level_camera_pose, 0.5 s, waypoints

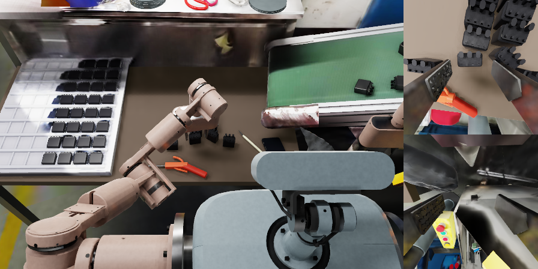R 559 931 565, 2 100 1, 100 -2 -3, 82. L -24 978 684, -3 98 20, 99 0 17, 63. Camera 1041, 0 82 57, 100 0 0
R640733391502600501600498497082 L494745421497598520599500517063

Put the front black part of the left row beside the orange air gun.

L494751422497598520599500517058
